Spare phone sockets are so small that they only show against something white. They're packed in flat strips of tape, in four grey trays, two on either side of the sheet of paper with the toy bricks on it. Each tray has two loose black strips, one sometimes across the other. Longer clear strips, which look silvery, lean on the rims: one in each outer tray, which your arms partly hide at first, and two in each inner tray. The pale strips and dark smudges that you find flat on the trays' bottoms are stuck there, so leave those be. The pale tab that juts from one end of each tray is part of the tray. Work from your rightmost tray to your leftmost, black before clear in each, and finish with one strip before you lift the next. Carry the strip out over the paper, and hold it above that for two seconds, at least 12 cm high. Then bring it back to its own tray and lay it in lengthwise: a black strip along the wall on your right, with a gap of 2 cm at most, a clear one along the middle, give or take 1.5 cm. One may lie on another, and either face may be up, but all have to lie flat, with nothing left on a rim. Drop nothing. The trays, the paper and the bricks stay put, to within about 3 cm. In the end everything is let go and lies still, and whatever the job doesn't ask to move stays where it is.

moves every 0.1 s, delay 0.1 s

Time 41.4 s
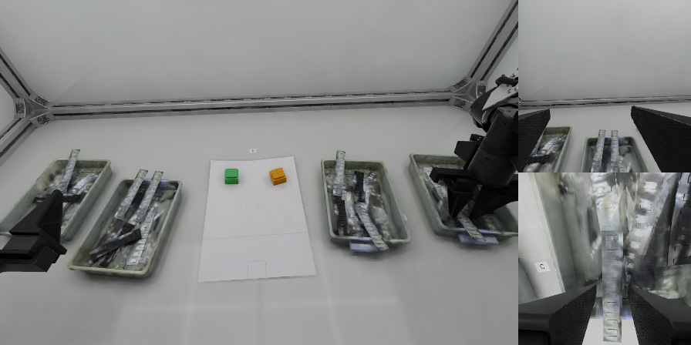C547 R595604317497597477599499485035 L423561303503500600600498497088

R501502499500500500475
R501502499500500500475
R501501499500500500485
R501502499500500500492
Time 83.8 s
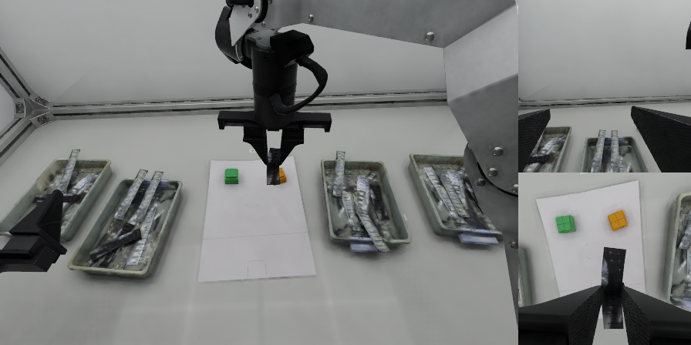C547 R506577329501600500600499492021 L423561303503500600600498497088

R535508501
R535508500
R535508500
R535508501
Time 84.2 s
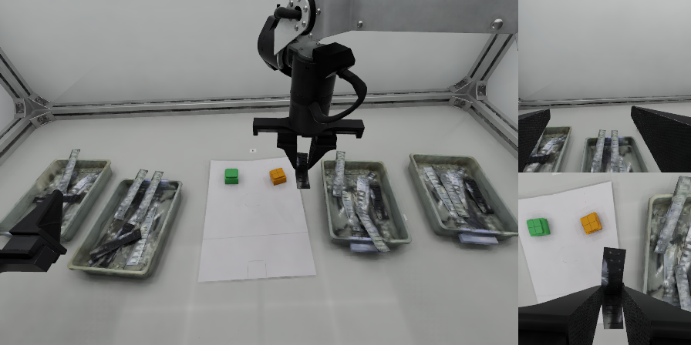C547 R519581329501600500600499492021 L423561303503500600600498497088

R535509501
R535509501
R535509501
R534509501
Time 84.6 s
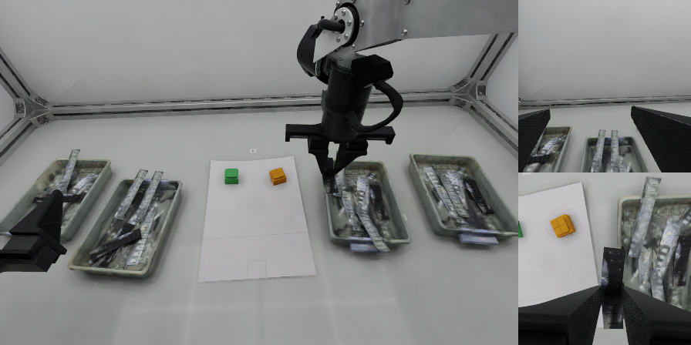C547 R532585330501600500600499492021 L423561303503500600600498497088

R535509501
R535510501
R535510501
R534510500
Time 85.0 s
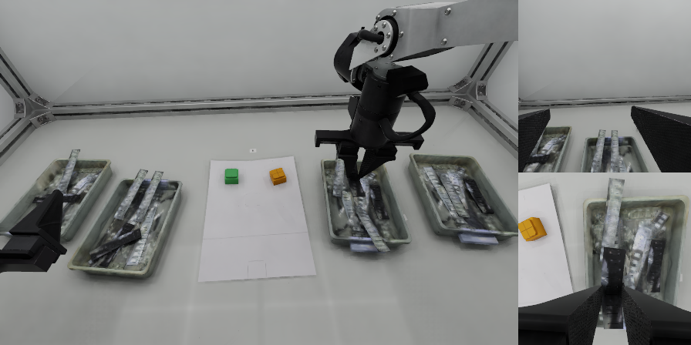C547 R544588330501600500600499492021 L423561303503500600600498497088

R533511500
R533513501
R526519501
R518522500
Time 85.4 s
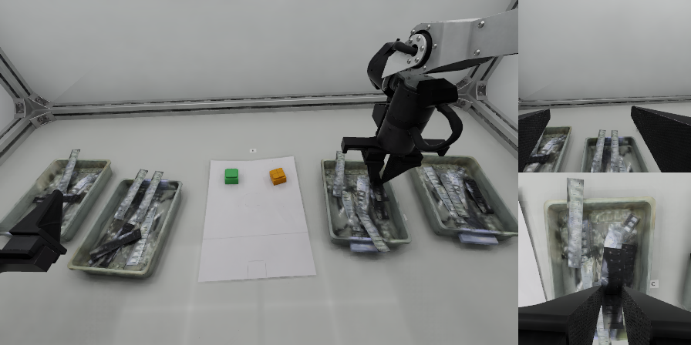C547 R556593331501600501600499491021 L423561303503500600600498497088

R511520499
R506518498
R503516499
R502515499
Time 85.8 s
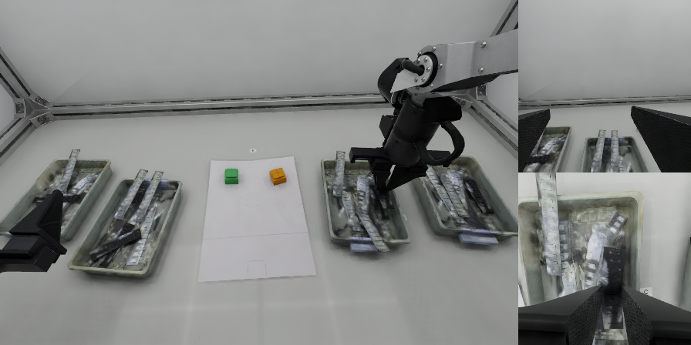C547 R560599331501600502600499490021 L423561303503500600600498497088

R501513499
R501511499
R501511500
R502510500
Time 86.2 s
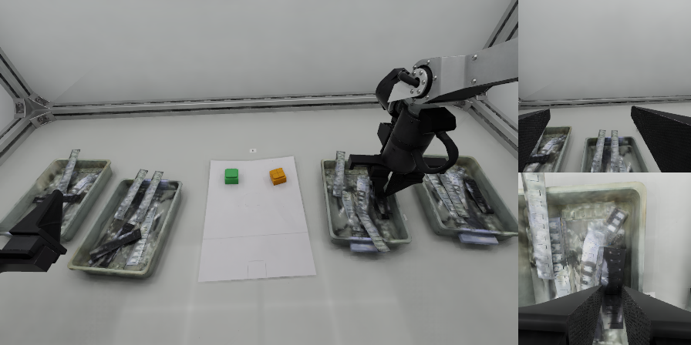C547 R560603331501600501600499490021 L423561303503500600600498497088

R501508499
R501505499
R499503500500499500514
R498503500500499500509
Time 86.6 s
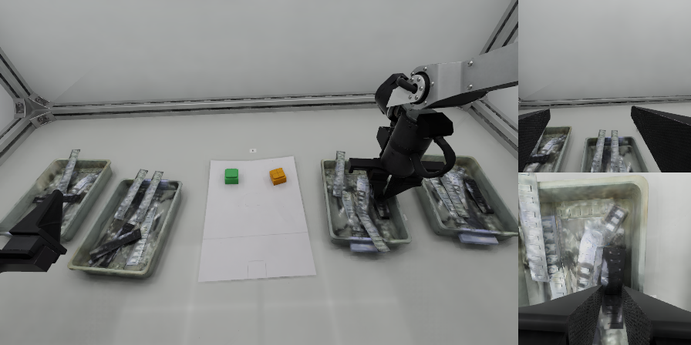C547 R561605331501600501600499490022 L423561303503500600600498497088

R498502500499499500505
hold
R499502500
hold
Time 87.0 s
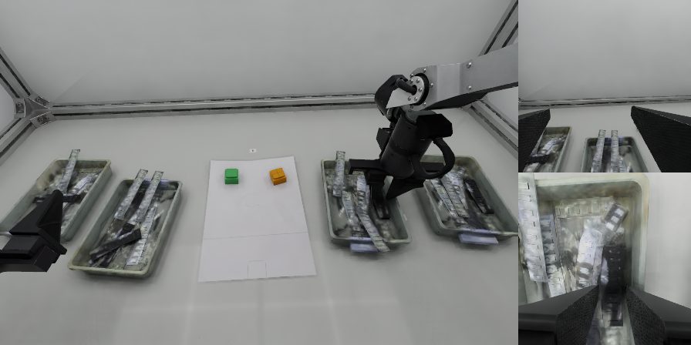C547 R561606331501600501600499490030 L423561303503500600600498497088

hold
hold
hold
hold
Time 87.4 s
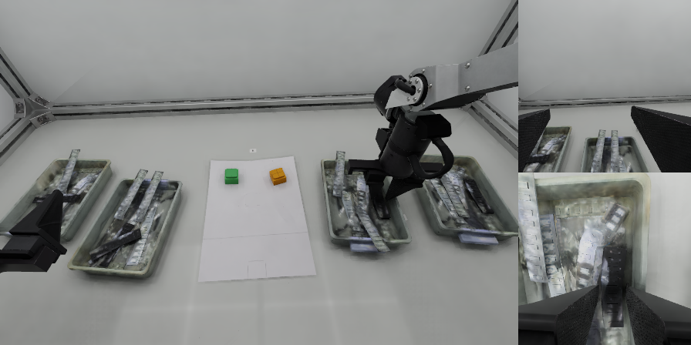C547 R561606331501600501600499491030 L423561303503500600600498497088

hold
R500490500
R500479500
R495470494496497500506
R489464487492494501506
R484476482491494501500
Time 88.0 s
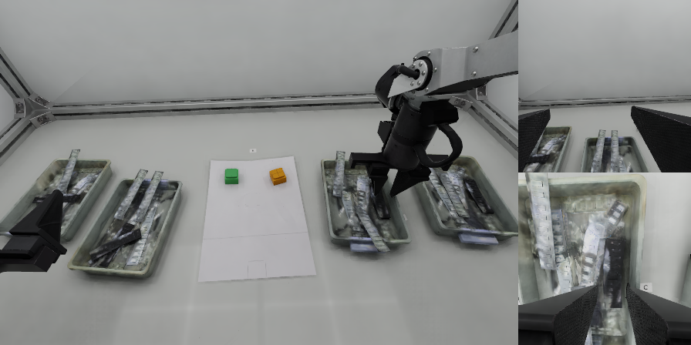C547 R560599328502600494600498493033 L423561303503500600600498497088

R483490482493495501500
R485498482494496501500
R491499488496498500500
R494500489496499500500
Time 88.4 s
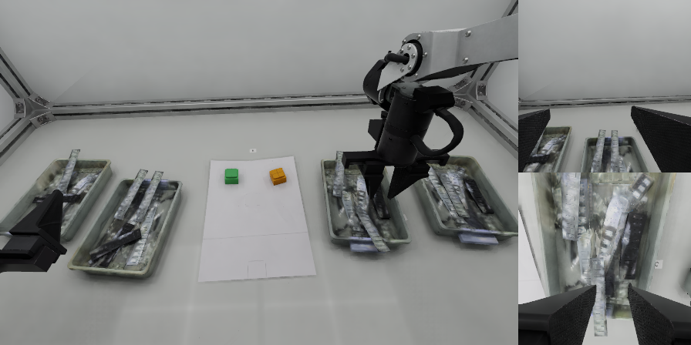C547 R554595322502599485600498500035 L423561303503500600600498497088

R494500490496498500500
R493500489496499500500
R493500490497499501500
R495500491497499501500
